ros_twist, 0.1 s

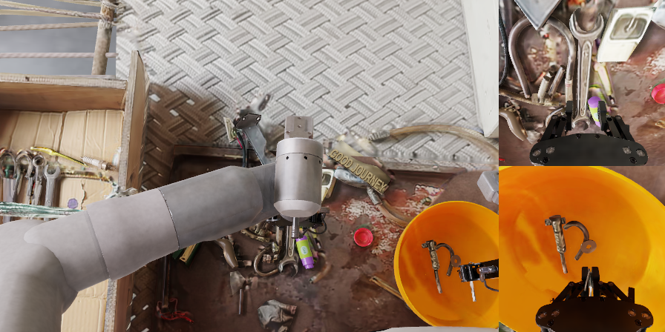R 254 -303 46, 3 15 -99, 12 -98 -15, 4. L 333 -18 56, -1 -5 -100, -6 -100 5, 31. Camera 131 53 988, 31 0 -95, 1 -100 0

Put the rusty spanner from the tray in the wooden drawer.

right_twist: {linear: {x: -0.003, y: 0.014, z: -0.024}, angular: {x: -0.03, y: 0.00, z: 0.02}}
right_gripper: {position: 0.000}
left_twist: {linear: {x: -0.001, y: -0.006, z: -0.007}, angular: {x: 0.06, y: -0.01, z: -0.03}}
left_gripper: {position: 0.032}
